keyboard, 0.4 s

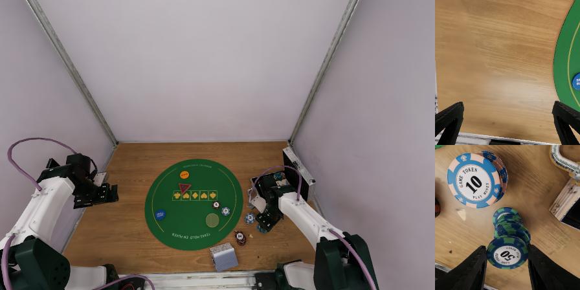R 214 752 268, 0 100 -2, 76 1 65, 39. L -444 658 317, -3 99 16, 98 0 20, 88. Camera 817, 1 72 69, 100 -1 0

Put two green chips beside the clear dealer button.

R> a54 r4 w8 q1 x3
